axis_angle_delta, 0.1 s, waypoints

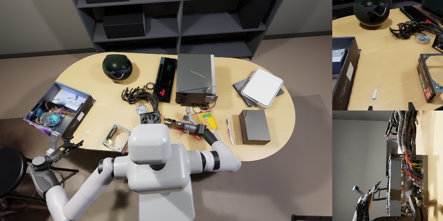R 371 -49 83, 30 95 0, 0 0 -100, 70. L 261 536 152, 71 -38 -59, -47 -88 0, 70. Camera -177 -42 1332, 46 -1 -89, -7 -100 -2

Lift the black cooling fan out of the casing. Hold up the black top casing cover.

right position: 0.0 0.0 0.0
left position: 0.9 -1.9 -0.7; rotation: 0.43 -0.90 -0.10 1.4
